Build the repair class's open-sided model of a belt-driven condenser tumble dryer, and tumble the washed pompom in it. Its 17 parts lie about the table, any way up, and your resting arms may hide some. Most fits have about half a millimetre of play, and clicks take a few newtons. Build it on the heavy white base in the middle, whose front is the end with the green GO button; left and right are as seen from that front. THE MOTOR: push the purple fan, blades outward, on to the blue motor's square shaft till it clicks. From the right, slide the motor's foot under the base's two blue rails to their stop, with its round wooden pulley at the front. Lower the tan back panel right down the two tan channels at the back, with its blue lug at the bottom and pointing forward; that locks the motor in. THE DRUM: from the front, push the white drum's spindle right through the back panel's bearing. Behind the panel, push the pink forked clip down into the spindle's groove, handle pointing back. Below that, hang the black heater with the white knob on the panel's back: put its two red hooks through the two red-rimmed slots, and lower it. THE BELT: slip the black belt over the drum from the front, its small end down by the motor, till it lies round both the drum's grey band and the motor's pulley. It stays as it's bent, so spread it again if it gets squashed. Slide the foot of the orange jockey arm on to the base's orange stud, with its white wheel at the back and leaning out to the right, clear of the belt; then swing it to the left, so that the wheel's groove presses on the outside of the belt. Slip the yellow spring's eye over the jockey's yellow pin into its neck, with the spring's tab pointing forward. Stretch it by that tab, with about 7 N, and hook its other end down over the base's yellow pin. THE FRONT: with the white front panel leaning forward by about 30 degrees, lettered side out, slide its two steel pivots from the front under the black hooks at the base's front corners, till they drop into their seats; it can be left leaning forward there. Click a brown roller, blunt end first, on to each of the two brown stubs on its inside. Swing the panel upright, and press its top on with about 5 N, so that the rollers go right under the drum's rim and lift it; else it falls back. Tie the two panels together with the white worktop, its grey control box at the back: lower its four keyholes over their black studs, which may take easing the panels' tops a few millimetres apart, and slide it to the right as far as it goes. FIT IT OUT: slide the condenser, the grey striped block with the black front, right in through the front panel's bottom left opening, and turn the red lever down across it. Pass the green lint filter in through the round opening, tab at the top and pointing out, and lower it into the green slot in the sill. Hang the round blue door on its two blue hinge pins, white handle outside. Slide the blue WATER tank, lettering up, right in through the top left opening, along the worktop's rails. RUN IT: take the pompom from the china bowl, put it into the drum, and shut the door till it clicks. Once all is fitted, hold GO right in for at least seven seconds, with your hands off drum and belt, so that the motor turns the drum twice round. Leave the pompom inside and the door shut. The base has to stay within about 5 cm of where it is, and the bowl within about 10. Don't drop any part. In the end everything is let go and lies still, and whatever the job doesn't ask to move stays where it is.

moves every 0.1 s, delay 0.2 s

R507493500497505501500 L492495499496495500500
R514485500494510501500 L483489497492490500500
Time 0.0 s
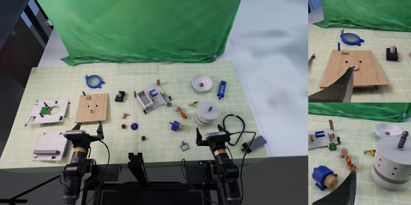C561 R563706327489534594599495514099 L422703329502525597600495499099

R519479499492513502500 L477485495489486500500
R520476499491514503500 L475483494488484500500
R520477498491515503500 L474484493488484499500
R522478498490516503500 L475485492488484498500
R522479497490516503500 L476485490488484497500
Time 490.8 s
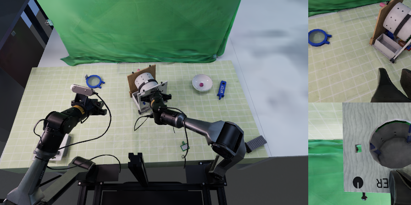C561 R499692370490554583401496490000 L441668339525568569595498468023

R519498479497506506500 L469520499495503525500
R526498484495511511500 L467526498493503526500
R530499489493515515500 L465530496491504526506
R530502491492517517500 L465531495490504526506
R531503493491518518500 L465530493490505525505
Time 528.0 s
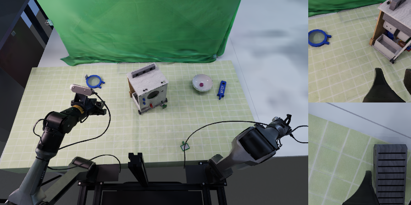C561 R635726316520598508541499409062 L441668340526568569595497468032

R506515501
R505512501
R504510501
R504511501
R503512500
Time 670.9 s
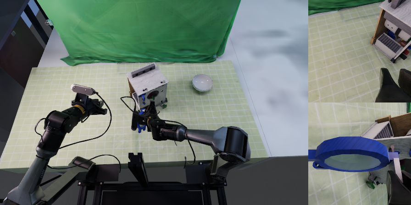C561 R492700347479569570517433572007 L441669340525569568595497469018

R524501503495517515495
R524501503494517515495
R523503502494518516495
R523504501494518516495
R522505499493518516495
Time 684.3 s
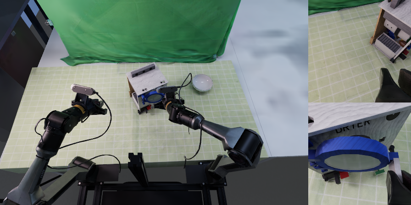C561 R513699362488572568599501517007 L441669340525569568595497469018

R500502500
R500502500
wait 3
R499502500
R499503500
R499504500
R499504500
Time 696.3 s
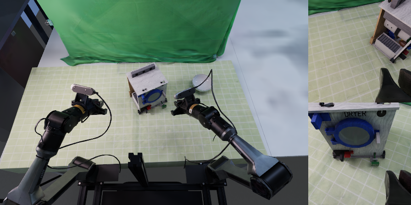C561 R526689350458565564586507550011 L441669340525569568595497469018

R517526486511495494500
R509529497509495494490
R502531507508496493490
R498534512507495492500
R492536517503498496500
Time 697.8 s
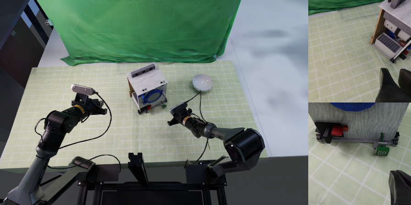C561 R522724357456561566584503554000 L441669340525569568595497469018

R493511511497504505500
R494509510498503504500
R495507509498503503500
R496507509498503503500
R497507509498503503500
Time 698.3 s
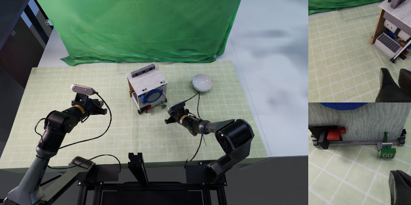C561 R519729360455561565586511550000 L441669340525569568595497469018

R496507509498503503500
R497505508498503503500
R498503506
R499501505
R499501504
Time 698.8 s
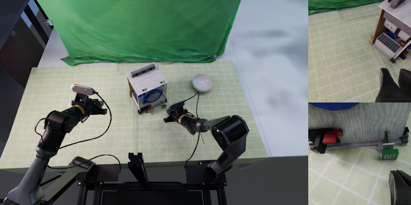C561 R518731361455562564587515547000 L441669340525569568595497469018

R499501504
R499501504
R500501503
R500500502
hold
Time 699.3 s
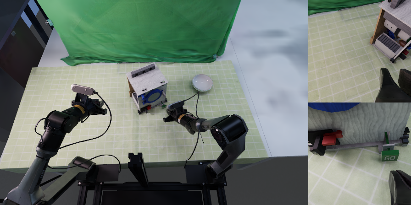C561 R518731362455562564587515547000 L441669340525569568595497469018

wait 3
R498503505
R495506509501500499500
R494508512
R494507511
R495505509
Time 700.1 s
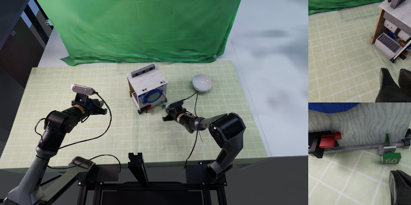C561 R516733364455562564587515547000 L441669340525569568595497469018

R496502508
R497500507
R497499507
R497500506
R496500508
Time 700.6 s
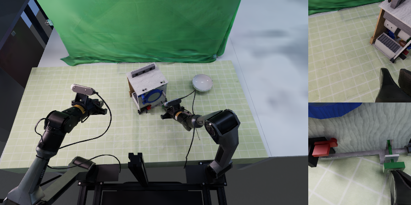C561 R515734368455561565587515546000 L441669340525569568595497469018

R496499509
R496497508
R497497505
R498497504
R498497504
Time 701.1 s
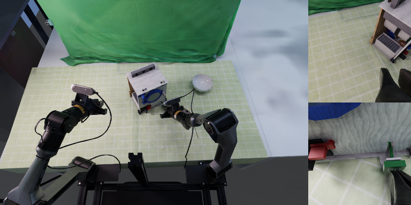C561 R514735369455562564587515546000 L441669340525569568595497469018

R498496503
R498496503
R499496503
R499496503
R499496503
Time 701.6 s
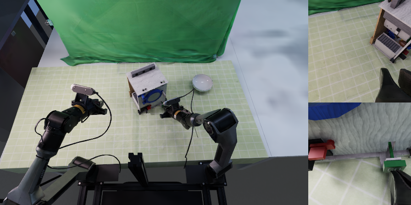C561 R514736369456563564587515546000 L441669340525569568595497469018

R499496503
R499497503
R499497503
R499497502
R499497502
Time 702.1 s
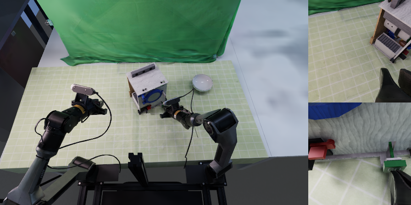C561 R514736369456563564587514547000 L441669340525569568595497469018

R499497502
R499497502
R499497502
R499497502
R499498502
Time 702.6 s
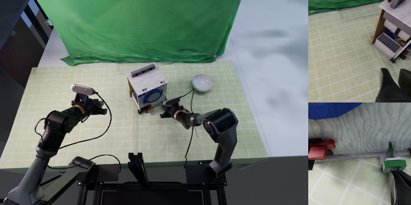C561 R514736369456563564587514547000 L441669340525569568595497469018

R499498502
R499498502
R499498502
R499498502
R499498502
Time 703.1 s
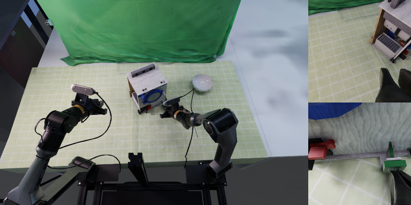C561 R514736369456563564587514547000 L441669340525569568595497469018

R499498502
R499498501
R499498501
R499498502
R499498502
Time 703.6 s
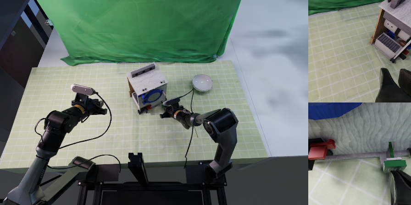C561 R514736369456563564587514547000 L441669340525569568595497469018

R499498502
R499498501
R499498501
R499498501
R499498501
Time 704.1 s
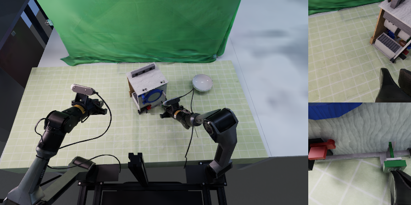C561 R514736369456563564587514547000 L441669340525569568595497469018

R499498501
R499498501
R499498501
R499498501
R499498501
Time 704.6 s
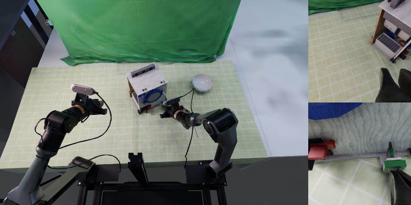C561 R514736369456563564587514547000 L441669340525569568595497469018

R499498501
R499498501
hold
R499498501
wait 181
R504498493
R507496486
R510495479
R513499474
R517497471495500496500
R521499467491500493500
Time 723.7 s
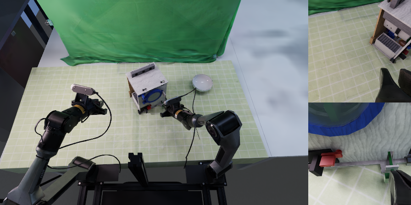C561 R513727370452553569586516548000 L441669340525569568595497469018

R523496466489500491530
R524497466488500491530
R524500466487500491520
R524501466487500491500
R522513473487501491500
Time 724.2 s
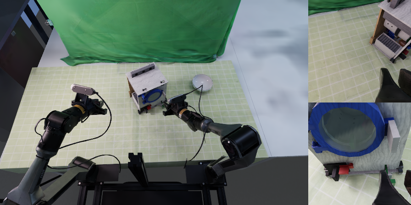C561 R516711364450551570586516549029 L441669340525569568595497469018

R520524480488502490500
R518530486490503490500
R517530488491503491500
R516529488491502491500
R515529487490502492500
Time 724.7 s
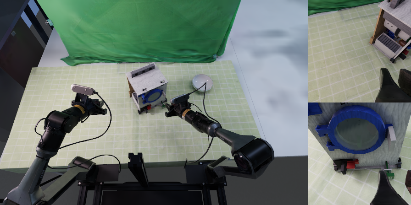C561 R518707360450553569586517549029 L441669340525569568595497469018

R513527488491502492500
R511520492494502495500
R507512495497501496500
R503505498
R501502500
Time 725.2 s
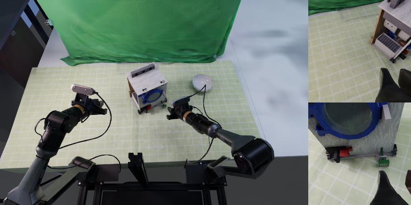C561 R521713357455561565587514547029 L441669340525569568595497469018

hold
hold
hold
L504501503498500498500
L508503506496500495500
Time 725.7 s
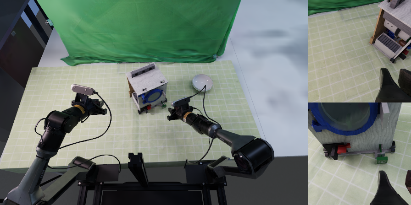C561 R522714357456562565588513546029 L441669340525569568595497469018

L517504512492499489494
L525508519488498485494
L529509524486497482494
L528509526486496480500
L526507528487495479500
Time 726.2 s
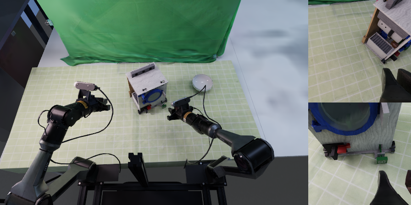C561 R522714357456562565588513547029 L448671344533572561594481471010

L525506529487495479500
L523505531488494479492
L521505531488494480492
L519504532489493480500
L517504533489492480500
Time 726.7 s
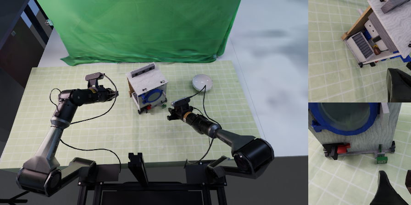C561 R522714357456562565588513547029 L457675356550572549586450486000

L514504535489491479500
L511504536489490479500
L508503535489490480500
L506503532491491483500
L504502527493493485500
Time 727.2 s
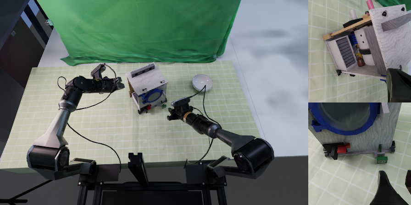C561 R522714357456562565588513546029 L463677369563564545570429505000

L502501517496495491500
L501501515497496492500
L500501514497496493500
L499501514497496493500
L499502513497496494500
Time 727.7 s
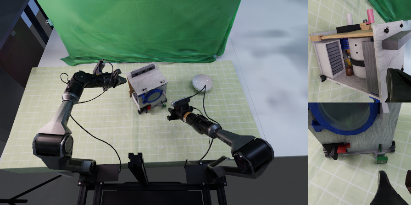C561 R522714357456562565588513547029 L464678376568558545558420515000

L500502512497497494500
L500502512497497495500
L500502512497497494500
L499501510498497495500
L499500507499498497500
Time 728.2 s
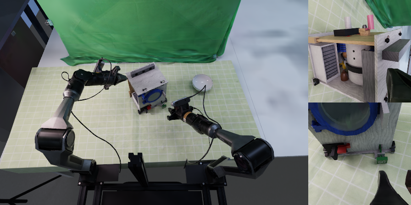C561 R522714357456562565588513547029 L464679380570555546552417520000

L500500504
L500500503
L500500503
L500500503
L500500502
hold
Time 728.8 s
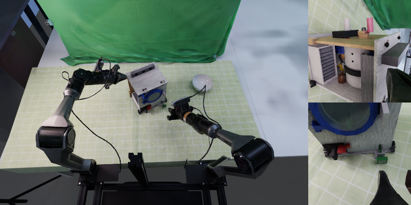C561 R522714357456562565588513547029 L464679382570554546550416522000

hold
hold
L504503504
L508505506
L507504505
L509504504
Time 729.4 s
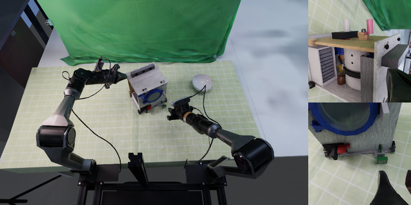C561 R522714357456562565588513547029 L464679383570554547549416523000

L510503503500501499500
L511503503
L510503502
L508502501
L508500500
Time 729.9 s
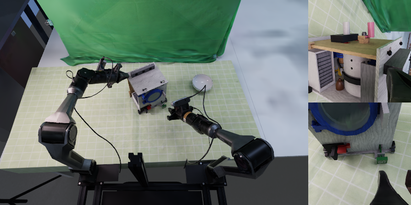C561 R522714357456562565588513547029 L466681385570553547548416524000

L507499500
L508499500
L507500500
L507501500
L506501499
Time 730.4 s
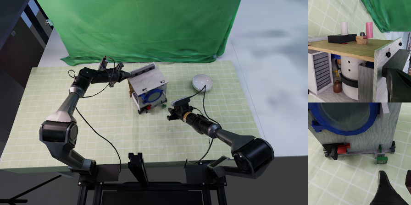C561 R522714357456562565588513547029 L468681386570553548548415523000

L505500498
L504500498
L504500498
L503501498
L503501498
L503501498
L503500498
L502501498
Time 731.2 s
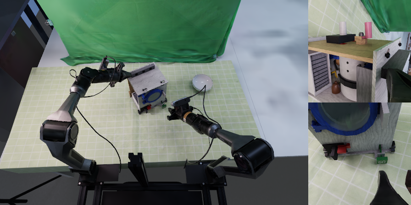C561 R522714357456562565588513547029 L469681387570553548548415523000

L502501498
L502500499
L502500499
L502500499
hold
hold
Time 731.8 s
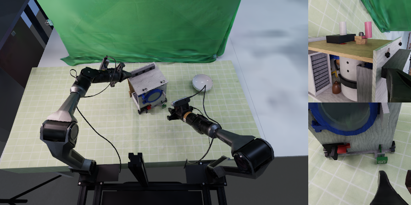C561 R522714357456562565588513547029 L469681387570553547549416523000

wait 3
L492494494
L484489488
L484489490
L479488490500498500530
L475490491499497501530
L474491491499498501520
L479494493
L482495494
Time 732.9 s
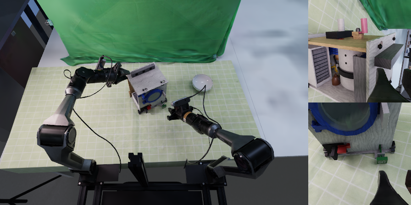C561 R522714357456562565588513547029 L465676382571553547549415522030

L483494494
L483493495
L484494495
L484495496
L484494496
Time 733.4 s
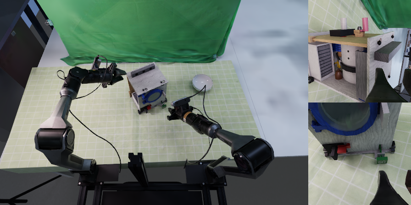C561 R522714357456562565588513547029 L462674380571553546549415522030

L483494496
L486495497
L488496498
L490497499
L490498500
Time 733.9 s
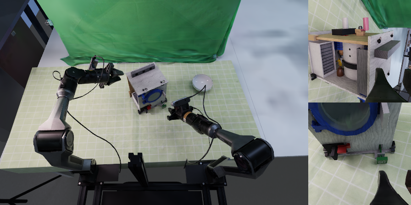C561 R522714357456562565588513547029 L459673379572553545548415523030

L490498500
L491498500
L493499500
L496500500
L498501500
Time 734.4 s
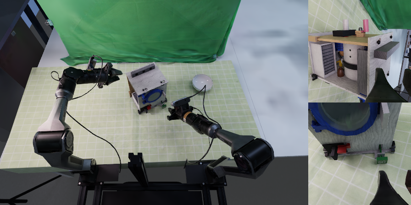C561 R522714357456562565588513547029 L457672379571553547548415523030

hold
hold
hold
hold
hold
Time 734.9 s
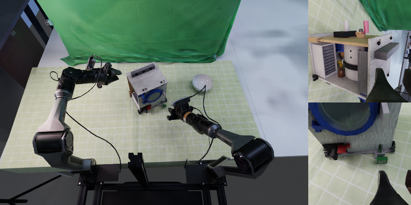C561 R522714357456562565588513546029 L457672379570553547549416523030

hold
hold
hold
hold
hold
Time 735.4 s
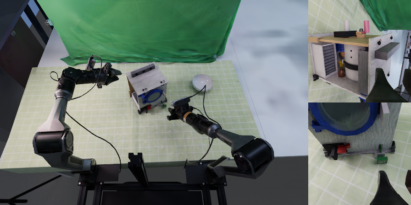C561 R522714357456562565588513547029 L457672379570553547549416523030

hold
hold
hold
